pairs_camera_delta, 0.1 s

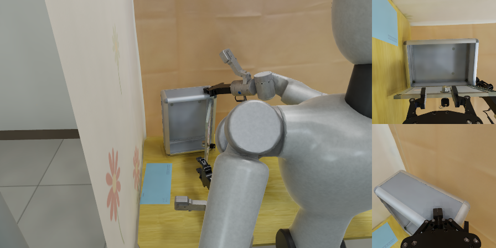R 81 -135 1120, -72 -4 70, 64 -42 64, 0. L 51 150 1006, -37 -51 77, -3 -83 -56, 46. Camera 804, 0 -83 -55

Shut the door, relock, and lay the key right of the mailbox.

R: position x=+2 y=+9 z=+5 rotation rx=-0.8 ry=+0.6 rz=-0.8 | L: position x=+0 y=-3 z=+0 rotation rx=-8.8 ry=-12.7 rz=+19.4 grip=+1
